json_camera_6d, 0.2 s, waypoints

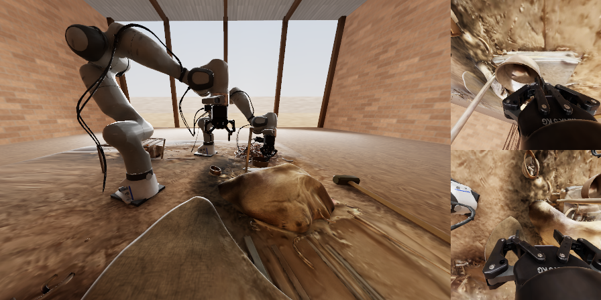R -27 -43 627, -1 96 27, 98 -5 19, 87. L 289 71 860, -14 97 -19, 96 18 23, 9. Camera 426, 0 -96 -27
{"right": {"position": [-0.027, -0.043, 0.627], "rotation": [-0.192, -0.268, 0.944, 0.981, -0.046, 0.186], "gripper": 0.087}, "left": {"position": [0.289, 0.071, 0.860], "rotation": [-0.254, 0.146, 0.956, 0.957, 0.182, 0.226], "gripper": 0.009}}

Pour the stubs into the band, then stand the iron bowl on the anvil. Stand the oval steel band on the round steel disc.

{"right": {"position": [-0.027, -0.043, 0.626], "rotation": [-0.191, -0.268, 0.944, 0.982, -0.045, 0.186], "gripper": 0.087}, "left": {"position": [0.289, 0.079, 0.862], "rotation": [-0.255, 0.150, 0.955, 0.957, 0.182, 0.227], "gripper": 0.000}}
